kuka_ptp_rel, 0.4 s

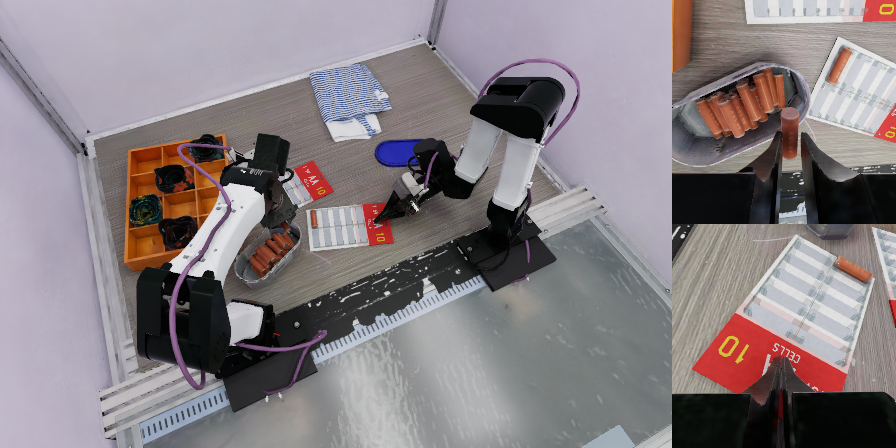R joints 27 100 10 55 -62 -48, 165 -65 21, -7 96 -27, 96 14 25, 0. L joints -37 65 48 -46 -10 -41, 204 166 123, 45 -13 -89, 8 -98 18, 14. Camera -265 248 873, 47 -21 -86, -42 -91 0

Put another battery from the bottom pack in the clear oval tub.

R: PTP_REL {A1 -0.03, A2 -0.22, A3 0.16, A4 -0.63, A5 0.07, A6 -0.01}
L: PTP_REL {A1 10.70, A2 -3.81, A3 -4.90, A4 -2.94, A5 1.52, A6 1.40}
L: GRIP(0.0)
